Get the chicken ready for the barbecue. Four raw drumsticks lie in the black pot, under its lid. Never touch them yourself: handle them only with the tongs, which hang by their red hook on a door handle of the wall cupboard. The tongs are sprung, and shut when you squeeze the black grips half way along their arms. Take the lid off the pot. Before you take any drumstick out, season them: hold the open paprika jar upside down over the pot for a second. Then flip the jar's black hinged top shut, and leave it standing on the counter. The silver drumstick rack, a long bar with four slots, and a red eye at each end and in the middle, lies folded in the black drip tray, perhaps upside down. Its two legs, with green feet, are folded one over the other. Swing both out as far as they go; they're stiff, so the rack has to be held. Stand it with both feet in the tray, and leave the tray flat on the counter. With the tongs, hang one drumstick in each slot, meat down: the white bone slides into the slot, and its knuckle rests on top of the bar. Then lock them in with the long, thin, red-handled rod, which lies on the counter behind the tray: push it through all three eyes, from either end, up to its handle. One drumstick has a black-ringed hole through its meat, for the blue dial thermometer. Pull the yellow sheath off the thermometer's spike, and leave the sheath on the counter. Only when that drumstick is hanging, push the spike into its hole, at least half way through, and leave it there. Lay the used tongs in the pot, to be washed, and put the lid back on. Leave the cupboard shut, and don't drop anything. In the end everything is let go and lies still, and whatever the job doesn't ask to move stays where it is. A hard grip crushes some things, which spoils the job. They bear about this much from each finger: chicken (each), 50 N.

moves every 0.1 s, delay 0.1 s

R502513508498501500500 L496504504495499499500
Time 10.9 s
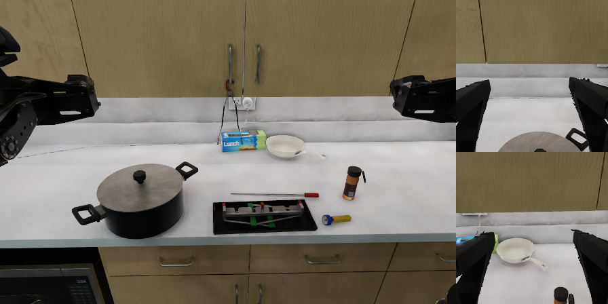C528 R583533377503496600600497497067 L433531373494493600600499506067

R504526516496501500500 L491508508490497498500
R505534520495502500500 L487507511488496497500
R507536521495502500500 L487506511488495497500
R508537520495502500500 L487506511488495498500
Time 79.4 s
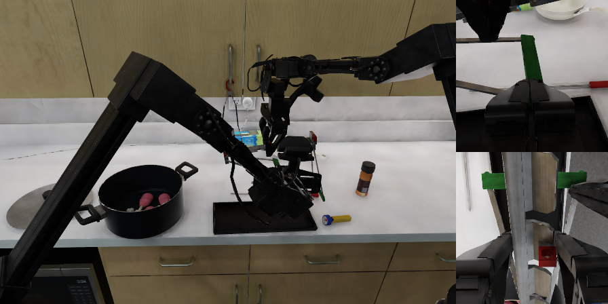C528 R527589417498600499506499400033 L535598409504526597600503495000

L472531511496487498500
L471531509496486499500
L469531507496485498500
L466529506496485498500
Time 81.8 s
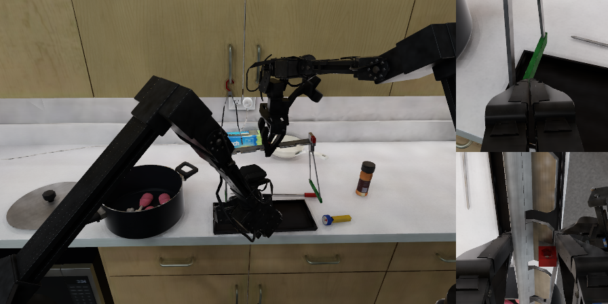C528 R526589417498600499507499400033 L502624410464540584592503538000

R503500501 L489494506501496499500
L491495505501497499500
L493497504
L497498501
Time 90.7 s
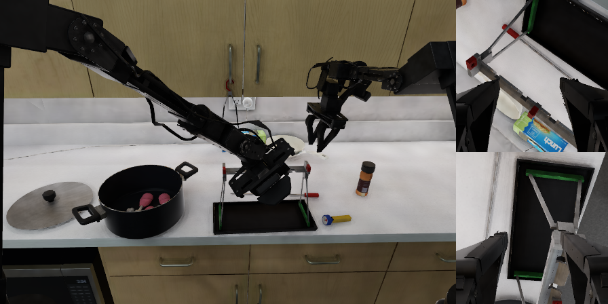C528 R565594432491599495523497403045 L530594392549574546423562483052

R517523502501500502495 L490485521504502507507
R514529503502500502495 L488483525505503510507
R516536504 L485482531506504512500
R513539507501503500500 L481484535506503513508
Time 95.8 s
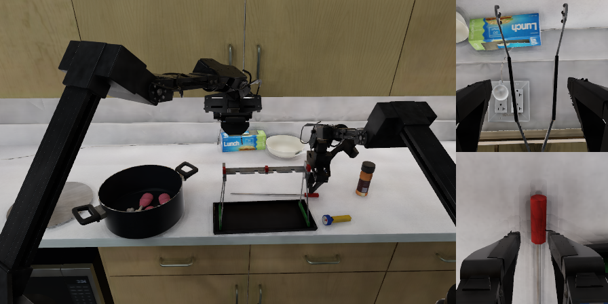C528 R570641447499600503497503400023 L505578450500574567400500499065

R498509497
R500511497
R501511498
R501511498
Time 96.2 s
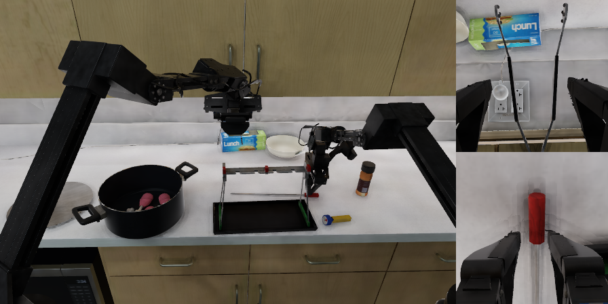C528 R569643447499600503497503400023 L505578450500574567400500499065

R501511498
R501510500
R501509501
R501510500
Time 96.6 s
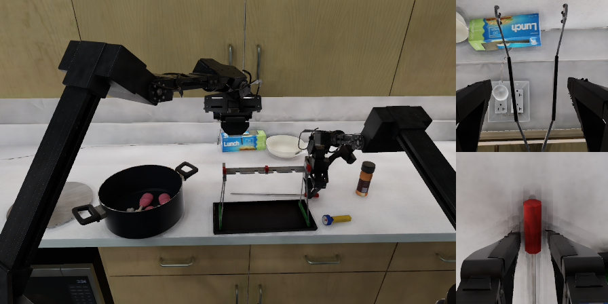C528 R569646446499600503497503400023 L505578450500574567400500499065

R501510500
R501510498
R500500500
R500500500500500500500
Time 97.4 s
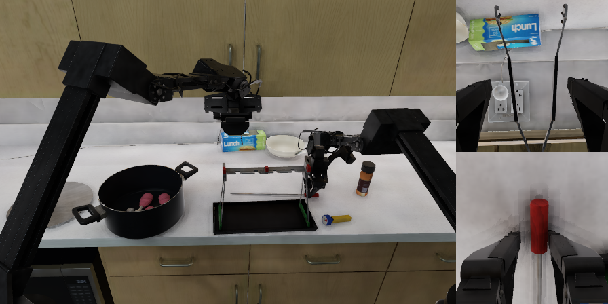C528 R569646447498600504497504400023 L505578450500574567400500499065

R500502499
R500503499
R500503499500500500477
R500502499500500500477
R500503498499500500487
R500502499499500500487
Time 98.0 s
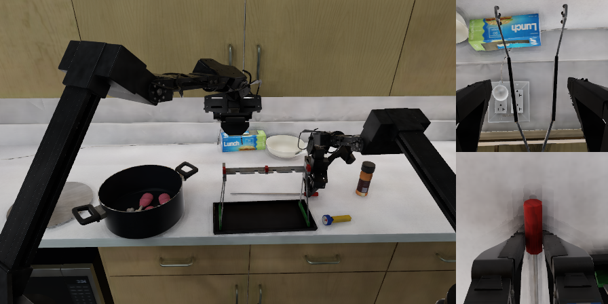C528 R569646447498600504497504400014 L505578450500574567400500499065

R500502498499500500487
R500502499
hold
R500502499
R500502499
R500503499
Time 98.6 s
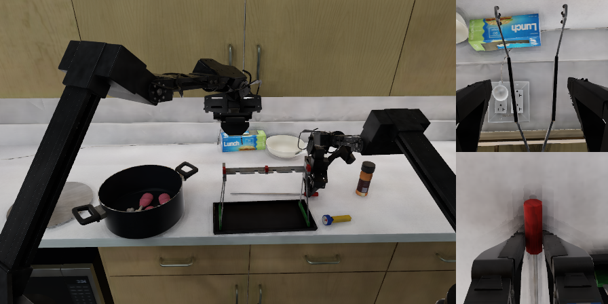C528 R569646447498600504497504400014 L505578450500574567400500499065

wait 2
R500502499
R500492499 L499502508
R500482499 L499504516
R502468499 L499506520
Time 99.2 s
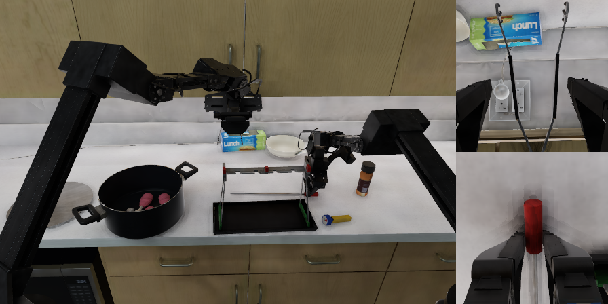C528 R569646447498600504497504400014 L505578450500574567400500499065

R503456502 L496510520
R505450506503500500490 L497509517
R505452507504500500490 L497508514500500501495
R506458507504500500490 L498508511500500501495
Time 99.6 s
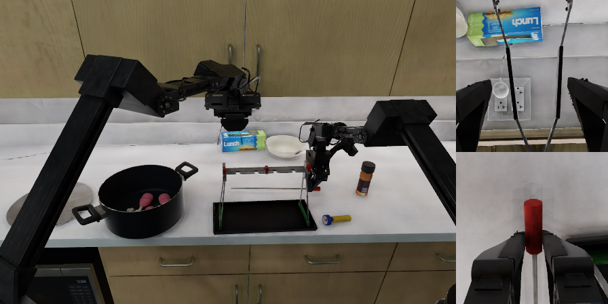C528 R569638446499600501497501400014 L505578457500574567400501500064

R507463506 L498506510
R507468505 L498507509
R507471505 L498507507
R507472506 L497506506
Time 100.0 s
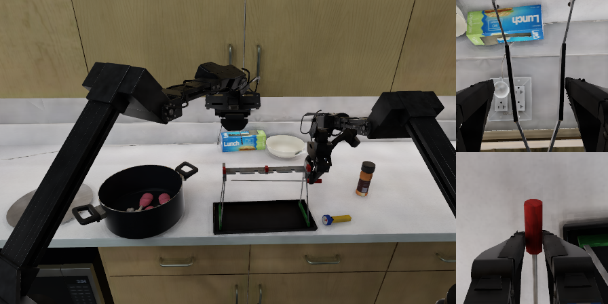C528 R569631446499600502497502400014 L505579459500574568400500500061

R507474505 L497507506
R507473506 L497506506
R507472506503500500490 L497506506
R507474506503500500490 L497505506
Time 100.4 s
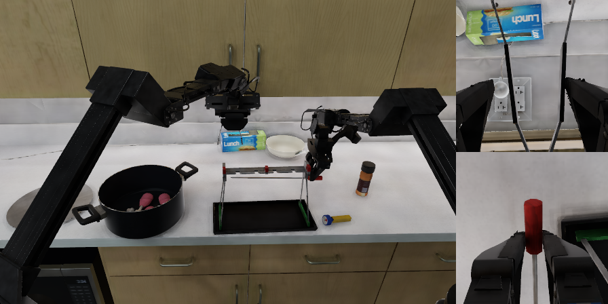C528 R569628445499600501497501400014 L505579460500574568400500500061

R507476507504500500490 L497506504
R507477509504501500490 L498506503
R507479508504501500490 L498506503
R507480508504501500490 L498505503
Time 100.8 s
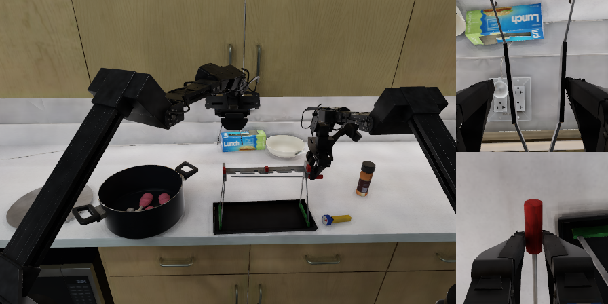C528 R569627445499600500498500400014 L505579461500574568400500500061

R507481508504501500490 L497504502
R508481508504501500490 L498501501
R506485507503501500490
R504490505
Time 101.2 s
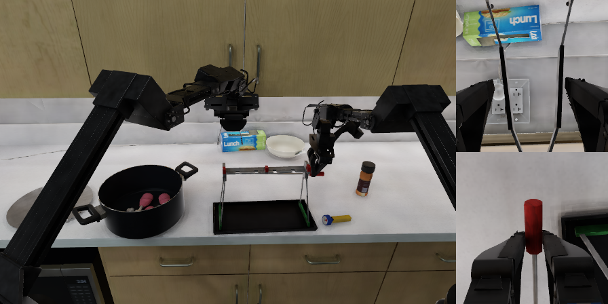C528 R570625446499600502497502400014 L504580461500574567400500500061

R501494503
R500497501
hold
hold
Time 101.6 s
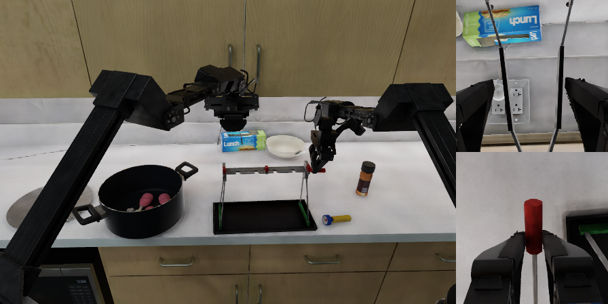C528 R571622447499600503496503400014 L504581461500574567400500500061

hold
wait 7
L500500500500500499468
L500500500500500500468
L499500500500500500480
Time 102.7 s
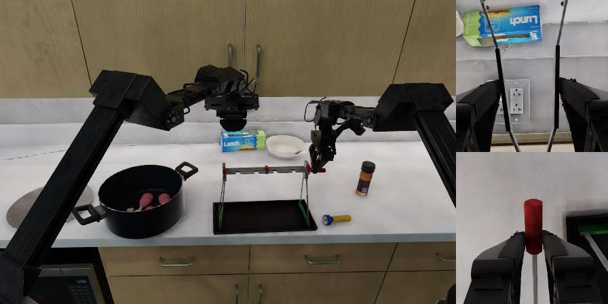C528 R571622447499600503496503400014 L504580461500574567400500500048

L499500500500500500494
hold
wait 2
L499501500500500500507
hold
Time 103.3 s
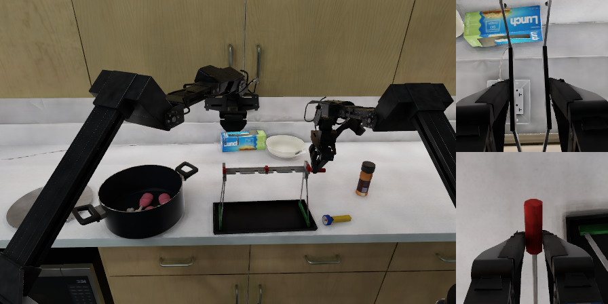C528 R571622447499600503496503400014 L504581461500574567400500500031

L500495500
L501490500
L501486500
L502482500
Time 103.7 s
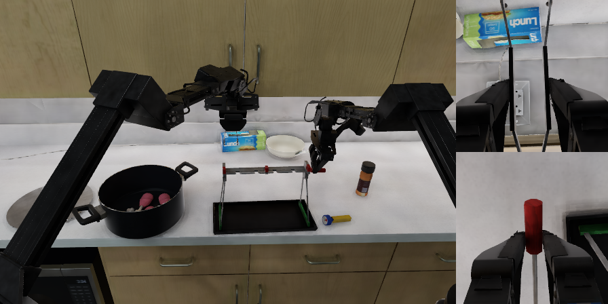C528 R571622447499600503496503400014 L504581461500574567400500500031

L502488500
L501490501
L503492501
L502492502
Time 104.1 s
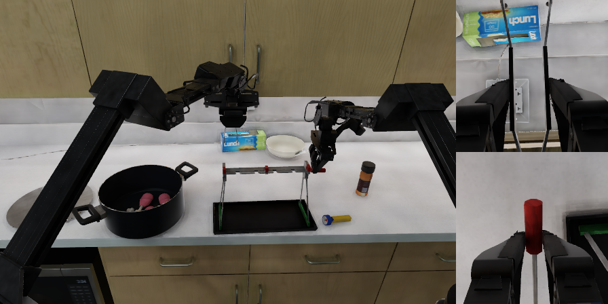C528 R571622447499600503496503400014 L504579461499575566400500499031

L502492502
L502493501
L501497501
L501498500
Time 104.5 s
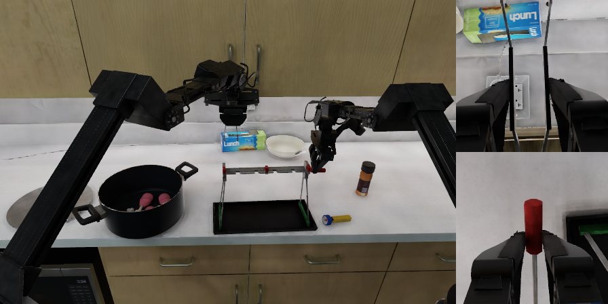C528 R571622447499600503496503400014 L504577461500574567400500500031

L502498500
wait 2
L495499500
L489499500
L486499499
L486495501
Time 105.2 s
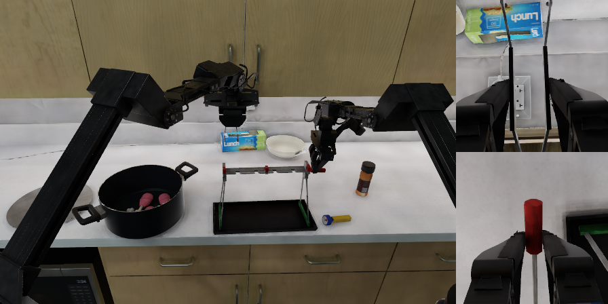C528 R571622447499600503496503400014 L504578461501574567400500501031

L487497501
L489497500
L489497499
L487498499
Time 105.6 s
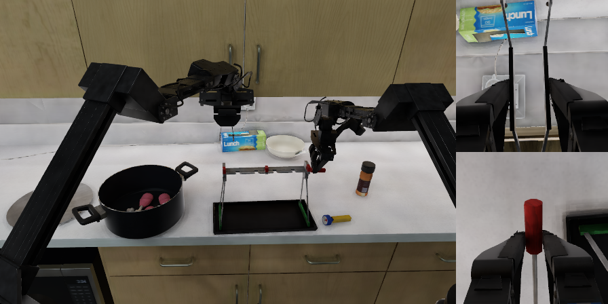C528 R571622447499600503496503400014 L500577461500574567400500500031

L486497500
L488498500
L492497500
L495498499
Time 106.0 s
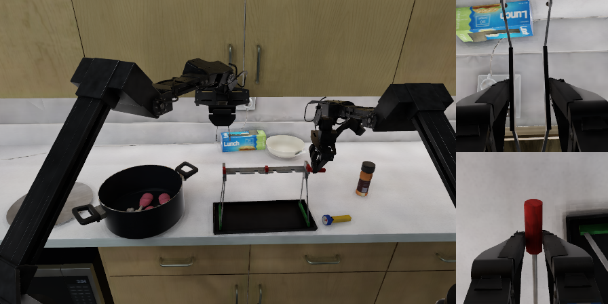C528 R571622447499600504496503400014 L497577462500574567400500500031

L497498499
L497498499
L497498499
L497498499
L497500499
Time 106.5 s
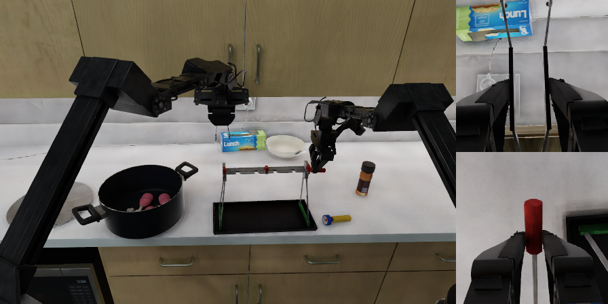C528 R571622447499600504496503400014 L497577461500574567400500500031

L497500500
hold
hold
hold
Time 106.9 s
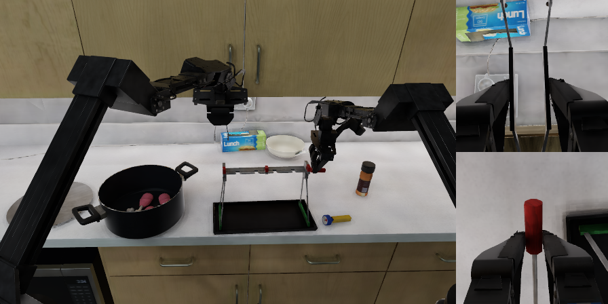C528 R571622447499600504496503400014 L496576461500574567400500500031

hold
R514495496502499501490 L499502493
R528490494505499501490 L497504485
R539486491506499501490 L497503481
R531491493504501501490 L500503486
R530494491504501501490 L500504486
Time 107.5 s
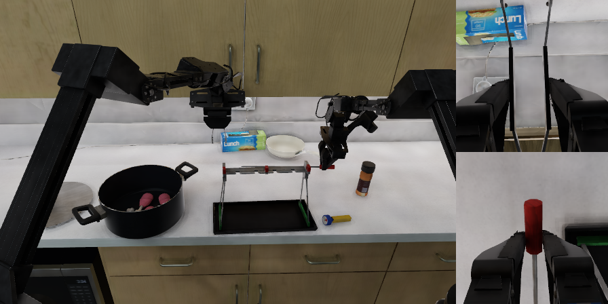C528 R580618446497600509498509400014 L494577457500574567400500499031

R530495489505499502490 L500506482
R535492489506499502490 L501506479
R529495492504501501490 L503505484
R530497491504501501490 L495503479495500500500
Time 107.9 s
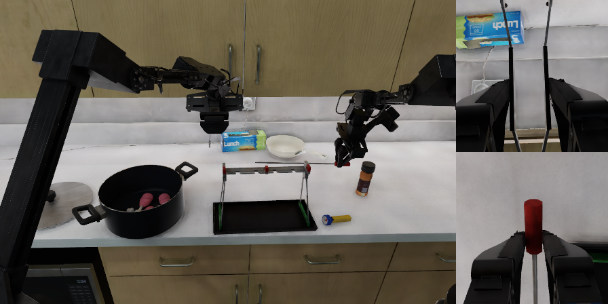C528 R590614444496599516499516401014 L493578452500574567400500499031

R530497490505500501490 L486503472491500500500
R535494490507500502490 L479501467488499500500
R529497492505501501490 L483502477491499500500
R531498491505502501490 L478505479490498500500
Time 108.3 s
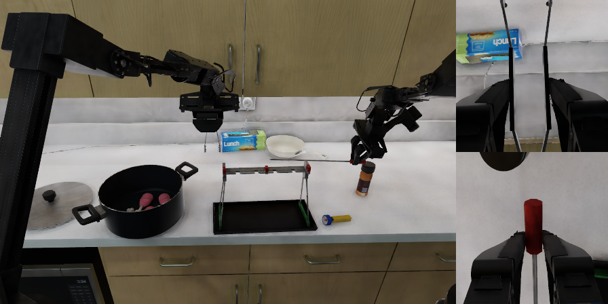C528 R599612443494597522500522403014 L490577443500579562400501500031

R531498491505500501490 L475508475488498501500
R536496490507500501490 L469508472486497501500
R529499491505501501490 L477508480489498501500
R529499490505502501490 L476509482489498500500
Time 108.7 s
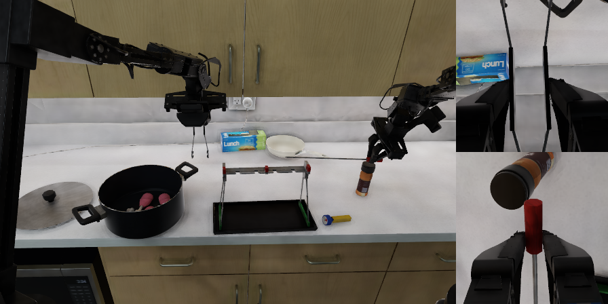C528 R613608441494595531499531405014 L480576434499586551400500497031

R531498488505500500490 L471511480486498500500
R536498487506500500490 L466512478484497500500
R528500489504501501490 L474511485488497500500
R528501485504501501490 L474512486488498500500
